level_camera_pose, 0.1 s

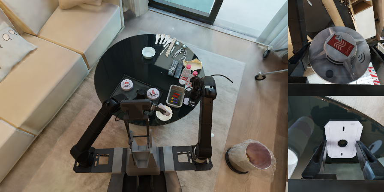R 347 1114 540, 0 100 0, -33 0 -94, 51. L 127 983 410, 94 3 -34, 13 87 47, 96. Camera 1129, 0 88 47, 100 0 0
R587779385500600500467500406051 L532746353594503466513587547096

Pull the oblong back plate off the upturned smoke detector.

R587779385500600500467499406065 L532746353594504467513587547054
